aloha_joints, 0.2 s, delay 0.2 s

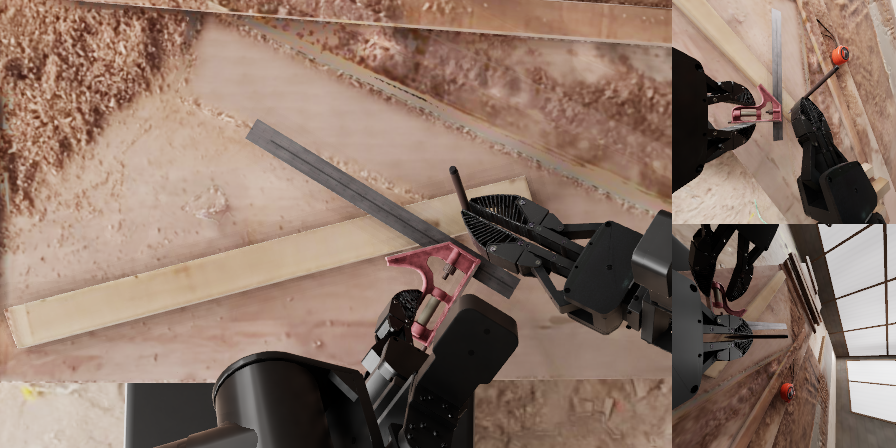R joints -5 -60 53 -93 -42 -11 20, 342 -161 100, 43 75 -50, 81 -57 -15, 7. L joints -18 14 -74 -100 66 39 62, 245 -122 63, 44 -25 -86, -51 -86 -1, 34. Camera 297 4 860, 5 -4 -100, 1 -100 4
[-0.316, 0.242, -1.299, -1.741, 1.153, 0.686, 1.090, 0.32, -0.081, -1.044, 0.930, -1.618, -0.734, -0.193, 0.343, 0.07]

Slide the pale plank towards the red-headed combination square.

[-0.322, 0.290, -1.230, -1.770, 1.220, 0.634, 1.153, 0.00, -0.159, -1.166, 0.937, -1.750, -0.658, -0.021, 0.369, 0.00]
